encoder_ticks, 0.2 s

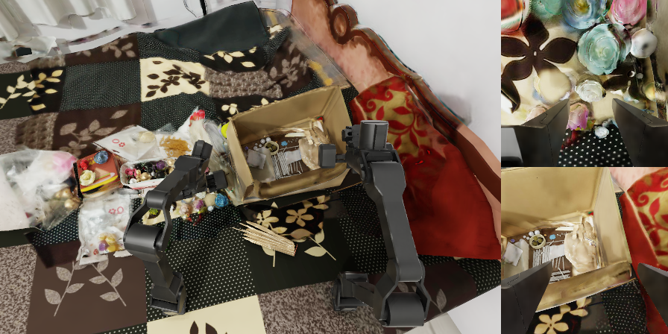R joints -1 71 74 -45 0 -1, 353 -257 289, 75 -1 -66, -1 -100 1, 86. L joints -13 102 67 -44 -7 -28, 350 192 60, 21 7 -97, 27 -96 -1, 43. Camera -129 18 975, 53 0 -85, -2 -100 -1
2039,2852,2893,1534,2051,2039,86,1901,3209,2814,1542,1968,1731,43

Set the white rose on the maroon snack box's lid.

2039,2852,2893,1534,2051,2039,86,1907,3227,2805,1567,1973,1741,43
